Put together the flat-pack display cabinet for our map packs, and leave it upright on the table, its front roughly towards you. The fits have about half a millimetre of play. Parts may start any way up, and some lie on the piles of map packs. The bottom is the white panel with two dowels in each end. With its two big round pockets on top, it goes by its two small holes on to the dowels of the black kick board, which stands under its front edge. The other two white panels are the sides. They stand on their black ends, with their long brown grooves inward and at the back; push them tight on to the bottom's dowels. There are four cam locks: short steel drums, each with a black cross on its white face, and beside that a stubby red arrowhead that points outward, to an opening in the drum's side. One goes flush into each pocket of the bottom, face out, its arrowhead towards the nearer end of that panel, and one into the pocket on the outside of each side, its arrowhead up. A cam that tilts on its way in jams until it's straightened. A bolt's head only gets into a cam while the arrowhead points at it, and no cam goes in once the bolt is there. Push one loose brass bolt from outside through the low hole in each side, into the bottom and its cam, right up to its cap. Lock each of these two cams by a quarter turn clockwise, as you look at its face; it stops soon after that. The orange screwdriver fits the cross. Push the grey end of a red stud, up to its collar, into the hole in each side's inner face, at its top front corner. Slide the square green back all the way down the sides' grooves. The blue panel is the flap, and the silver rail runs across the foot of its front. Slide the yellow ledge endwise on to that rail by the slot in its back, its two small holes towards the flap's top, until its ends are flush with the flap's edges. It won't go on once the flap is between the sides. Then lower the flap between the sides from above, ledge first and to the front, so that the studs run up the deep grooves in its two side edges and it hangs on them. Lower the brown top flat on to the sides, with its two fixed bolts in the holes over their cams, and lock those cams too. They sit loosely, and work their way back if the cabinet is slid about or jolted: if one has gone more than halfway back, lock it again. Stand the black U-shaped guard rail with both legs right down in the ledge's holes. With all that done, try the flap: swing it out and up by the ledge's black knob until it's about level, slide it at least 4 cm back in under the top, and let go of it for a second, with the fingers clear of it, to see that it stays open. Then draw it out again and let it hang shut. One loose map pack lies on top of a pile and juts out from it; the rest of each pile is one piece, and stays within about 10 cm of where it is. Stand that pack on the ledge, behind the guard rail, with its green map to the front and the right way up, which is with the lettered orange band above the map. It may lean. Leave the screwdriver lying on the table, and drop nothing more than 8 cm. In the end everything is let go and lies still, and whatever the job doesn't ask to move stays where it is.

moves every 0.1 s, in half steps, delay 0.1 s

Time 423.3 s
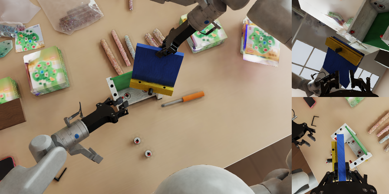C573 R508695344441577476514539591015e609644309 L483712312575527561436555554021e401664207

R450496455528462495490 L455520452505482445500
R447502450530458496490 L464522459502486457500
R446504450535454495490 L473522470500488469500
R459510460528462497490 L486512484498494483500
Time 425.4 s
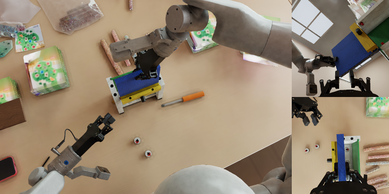C573 R493702330454587482463500593015e598637312 L475715303570494571456575549021e402668201

R502508499
R501504498
hold
hold
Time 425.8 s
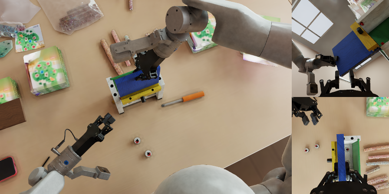C573 R493703330454587482462500593015e598637312 L475715303570494571456575549021e402668201

hold
R501504498
R501504498499502502490
R502506499
R502506501
R500506500
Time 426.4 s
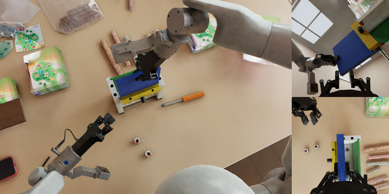C573 R494704330454587482463500593015e598638312 L475715303570494571456575549021e402668201

R498508499
R500508500
R500508500
R500506500
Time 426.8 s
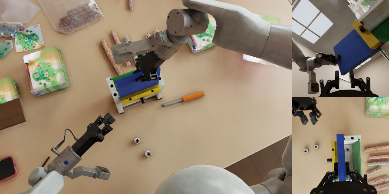C573 R494705330454587482463500593015e598639312 L475715303570494571456575549021e402668201

hold
hold
hold
R500514500
R500528500
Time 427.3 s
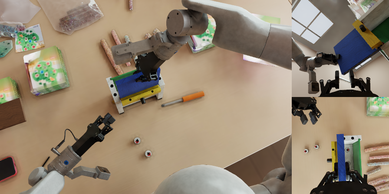C573 R493706330454587482463500593015e598639313 L475715303570494571456575549021e402668201

R502540501
R501544502
R501558502497500497490
R500570500
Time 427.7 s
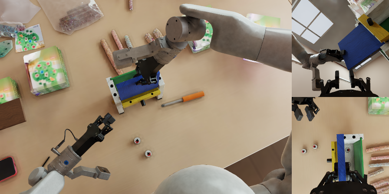C573 R493714330454587481463500593015e598643314 L475715303570494571456575549021e402668201

R500576500497500497490e490548514
R502576501495500496490e490552512
R501572498494502498490
R499568498
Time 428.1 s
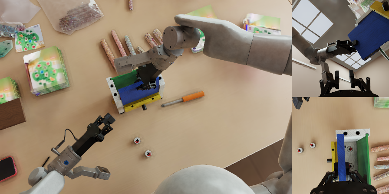C573 R494729330455587480463503593015e596651316 L475715303570494571456575549021e402668201

R501560498
R502554499
R501540498
R501530498
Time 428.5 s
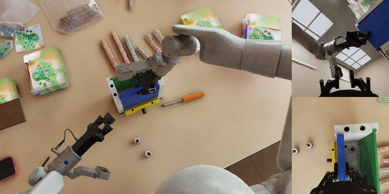C573 R494740330455587479464504593015e595656317 L475715303570494571456575549021e402668201

R501514498e502518501
R500506500e504514499
hold
hold
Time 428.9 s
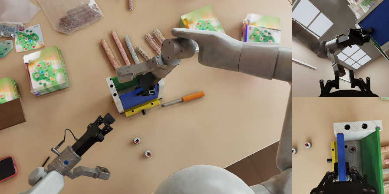C573 R493743330455587479463503593015e594659317 L475715303570494571456575549021e402668201

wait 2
R500500500500500500514
R500500500500500500510
R500500500500500500507
hold
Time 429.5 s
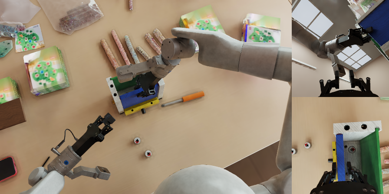C573 R493743330455587479463503593023e595659317 L475715303570494571456575549021e402668201

hold
hold
R510484503
R517470507
R520460512
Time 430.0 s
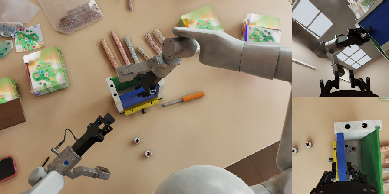C573 R495741330455587479464504593023e595659317 L475715303570494571456575549022e402668201

R518460511
R510474507
R501490502
hold
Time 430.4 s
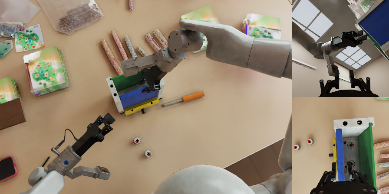C573 R498736332455587479464503593023e599656316 L475715303570494571456575549022e402667201

hold
R528490506503510505500 L509518507496504513517
R554484513504520509500 L518536511491510526517
R591474525504536514500 L528548518487516540510
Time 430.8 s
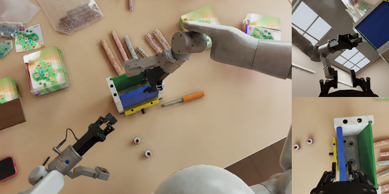C573 R501735332453586482468502595023e604656313 L476719303572502569452574548032e402667202

R612468529505546518500 L533558522485518548500
R624468530505548518500e642530394 L537556510486520550500
R625470528503548518500e624530383 L538556498484522551500
R625486527503548519500 L540558482483522553500
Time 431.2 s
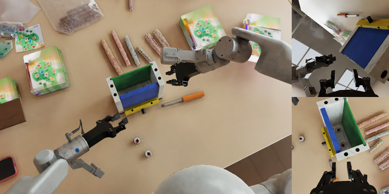C573 R522728338440580503498495600023e630659297 L482733305574537557434560546038e401667209

R627494527505550518500 L544558469482524557500
R627504527505550518500 L546560455480526559500e505512566
R625512527503548518500 L545558448482526557500e511520586
R628526525502548517500 L547558444481524555500
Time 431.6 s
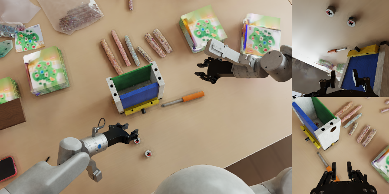C573 R547726345435570529533493594023e646661272 L489748298556574537421535551038e403668222

R626532525503548518500 L547558443479526554500
R627538523503550518500 L547556444481528553500
R626540525503550518500e505468445 L544560446481526553500
R605536519503540513500e502470471 L535550458486520544500e588534616
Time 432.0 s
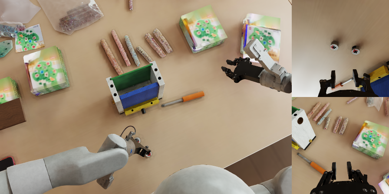C573 R572731351439559554564496577023e651659254 L497760286525596516421511560038e412672247

R586542505498528506500 L530538467488518534500e582528587
R543522502499514504500 L517520482493508517500
R515508500 L507506498
L496502501
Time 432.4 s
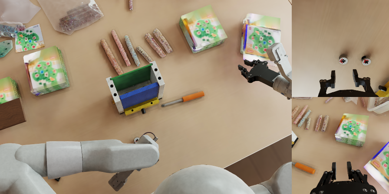C573 R585736353446556564576499565023e651656250 L502767280507599508426500567038e425676264

hold
hold
L498520499
L501538502
L502550501
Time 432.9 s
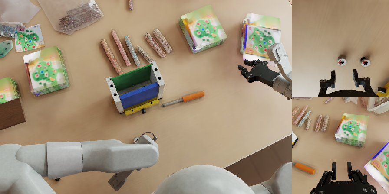C573 R585736353446555564576499565023e651656250 L502769281506599508426499567038e426678264

L504552501
L502546499
L504538499
L502520499500500500462
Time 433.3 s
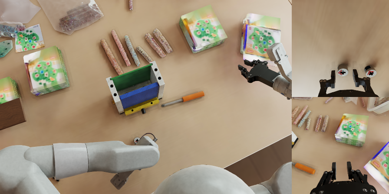C573 R585736353447555564576499565023e651656250 L503779281506599508426499567038e428683264

L501506498500500500462
L500500500500500500475
L500500500500500500477
L500500500500500500477
L500500500500500500477
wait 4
L500482500
L502464501
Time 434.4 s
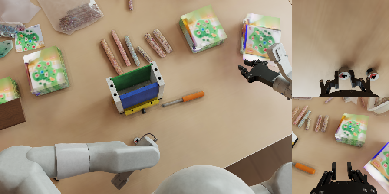C573 R585736353447555564576499565023e651656250 L503780281506600507425500567023e428684263

L493442509500498494490
L482428514499494487490
L451438528498482468490
L429452538494474453490
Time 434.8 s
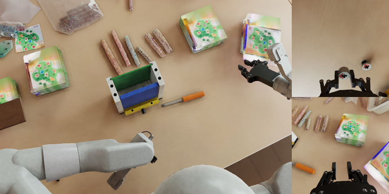C573 R585736353447555564576499565023e651656250 L501769282515599506424508564023e421678258

L406460540489466449490
L408460541490466447490
L403460542490466447490
L402460546490466447490
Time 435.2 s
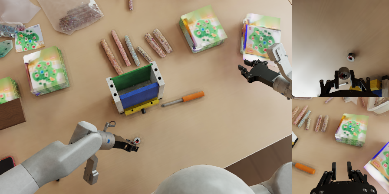C573 R585736353447555564576499565023e651656250 L485760289551586505423543546023e405673233

L407464551490464447490
L418468556490464447490
L432474564490466447490
L447478570490468447490
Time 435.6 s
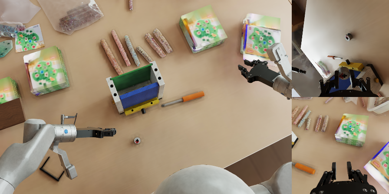C573 R585736353447555564576499565023e651656250 L469751299580559516439576524023e403673224

L468484578490470447490
L478488585489470449490e530564550
L493490593490472447490e540576557
L499490599490470445490
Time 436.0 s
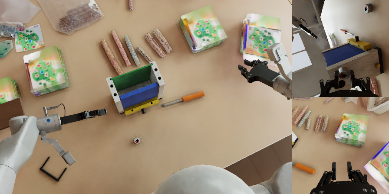C573 R585736353447555564576499565023e651656250 L463746316591525532471595507023e408683233

L502496582491476458490
L502498561493482467490
L499498533497490482490
L502502509
